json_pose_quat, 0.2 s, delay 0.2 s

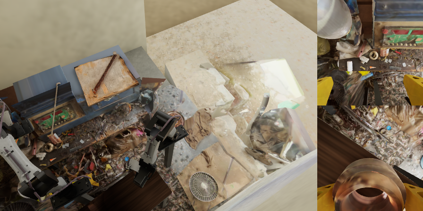R -72 -63 -21, 28 19 -94, 66 -75 4, 78. L 273 363 348, 49 3 -87, 4 -100 -1, 94. Camera -398 6 1256, 44 -26 -86, -50 -86 0
{"right": {"position": [-0.072, -0.063, -0.021], "rotation": [0.041, -0.920, -0.352, -0.166], "gripper": 0.078}, "left": {"position": [0.273, 0.363, 0.348], "rotation": [0.012, -0.968, -0.017, -0.251], "gripper": 0.094}}

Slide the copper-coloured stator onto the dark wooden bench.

{"right": {"position": [-0.084, -0.078, -0.035], "rotation": [0.016, -0.926, -0.358, -0.118], "gripper": 0.036}}
